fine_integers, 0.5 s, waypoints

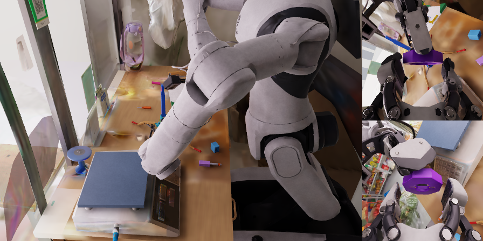R 304 150 207, 37 83 -41, 49 -55 -68, 81. L 314 161 205, -15 -96 -23, -66 27 -70, 68. Camera 245 1013 825, 6 -81 -58, -100 -7 0
30396,14989,20706,-20459,-3218,-7315,8067,31367,16081,20452,6415,-20065,14908,6759

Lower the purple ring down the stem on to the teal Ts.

28455,10827,22851,-20474,-3237,-7310,8158,31358,16101,20447,6400,-20069,14907,4778
